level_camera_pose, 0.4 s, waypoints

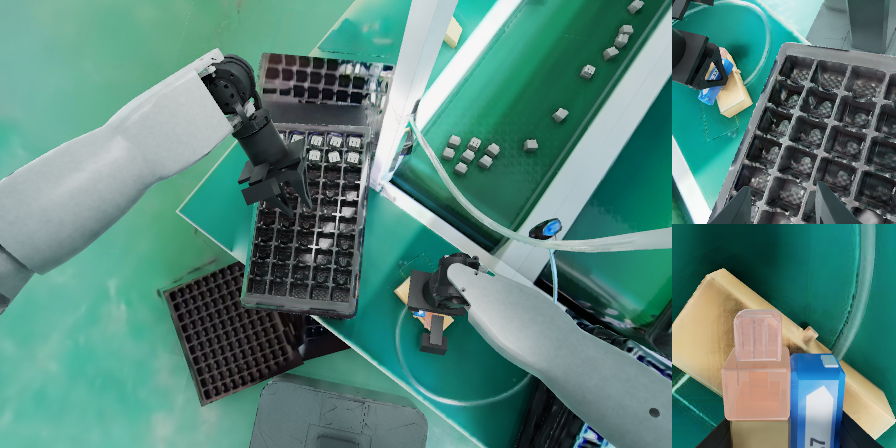R 174 865 33, -2 99 -11, -99 0 17, 42. L -64 673 174, 40 66 -63, -92 32 -25, 30. Camera 918, -1 98 21, 100 1 0
R543716258498599489401500517042 L484668293540566437408532475030

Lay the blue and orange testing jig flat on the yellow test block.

R544718257498599488401500517062 L484668293540566437408531475031
